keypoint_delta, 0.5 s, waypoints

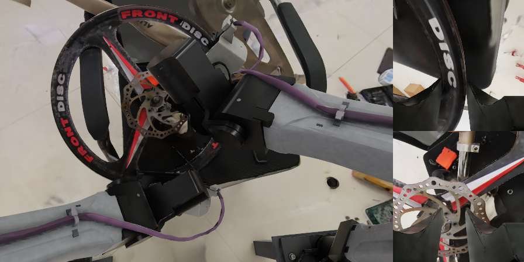R -12 403 282, -14 58 80, 85 49 -21, 28. L -86 552 126, 4 87 49, -4 49 -87, 30. Camera 1044, 4 90 42, 100 -5 0

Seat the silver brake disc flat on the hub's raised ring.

R500500500503502499496497501 L525498493511483527505513474
